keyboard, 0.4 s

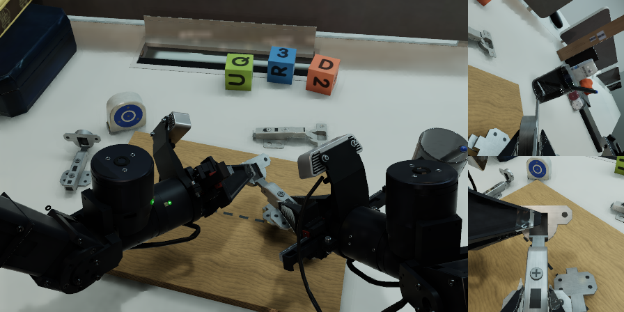R 71 487 373, -62 41 67, 77 15 62, 16. L 15 485 426, 78 17 60, 44 -83 -34, 11. Camera 613, 0 73 69, 100 0 0

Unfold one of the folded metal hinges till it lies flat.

R> a1 x16 L> a1 f10 s1 k21 q4 l17 x11
